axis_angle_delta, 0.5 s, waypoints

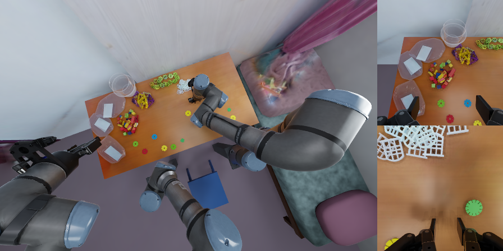R 481 -162 29, 0 0 -100, 0 -100 0, 37. L 369 369 422, 48 1 -88, 1 -100 -1, 88. Camera 249 -14 890, 9 -3 -100, -35 -94 -1

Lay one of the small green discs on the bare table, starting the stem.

right position: 2.0 -5.0 -0.6; rotation: -0.53 0.84 0.10 0.1; gripper: 3.6
